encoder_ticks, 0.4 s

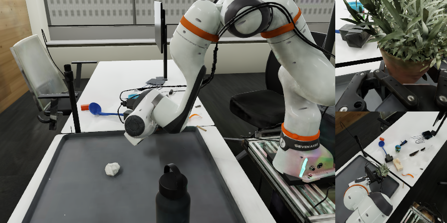R joints 3 35 -13 -117 -67 116 -33, 483 -301 69, -24 -88 -42, -97 25 3, 77. Camera 550 759 593, -11 -91 -40, -99 12 0
2079,2444,1895,719,1287,3364,1667,77

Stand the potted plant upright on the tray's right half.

2127,2428,1920,688,1283,3336,1718,37
